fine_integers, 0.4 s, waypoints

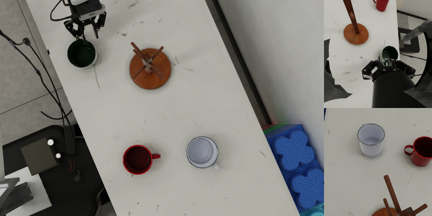R 332 283 111, -1 -54 -84, -93 -31 21, 40. Camera 545 -37 1493, 0 4 -100, 100 -10 0
33211,28290,11148,21824,-14790,4210,4043

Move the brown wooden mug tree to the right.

35124,27168,17648,22417,-14415,4785,4084
